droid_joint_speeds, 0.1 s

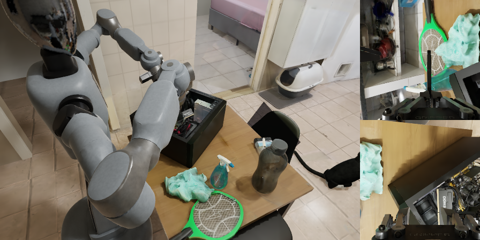R joints -114 -18 98 127 13 39 -70, 338 -171 367, 16 37 -91, -6 93 37, 48. L joints 141 39 -95 -120 6 -13 19, 394 -83 315, 13 -81 -57, 2 58 -81, 4. Camera 73 -798 973, 31 68 -66, 91 -42 0

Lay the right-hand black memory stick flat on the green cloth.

[0.00, 0.00, 0.00, 0.00, 0.00, 0.00, 0.00, 0.54, 0.10, 0.02, -0.03, -0.01, 0.12, 0.00, -0.24, 1.00]
